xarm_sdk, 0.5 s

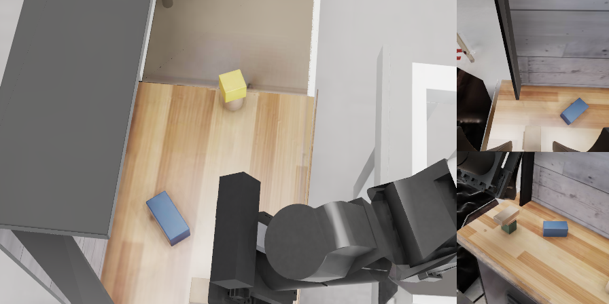R 338 85 124, 80 3 -60, 3 -100 -1, 51. Camera 318 249 831, 4 -40 -92, -99 -11 0
arm.set_servo_cartesian([338.2, 85.0, 124.4, -179.0, -53.0, 0.7])
arm.set_gripper_position(583)

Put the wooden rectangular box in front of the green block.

arm.set_servo_cartesian([326.2, 79.8, 102.4, -180.6, -49.9, 0.8])
arm.set_gripper_position(588)
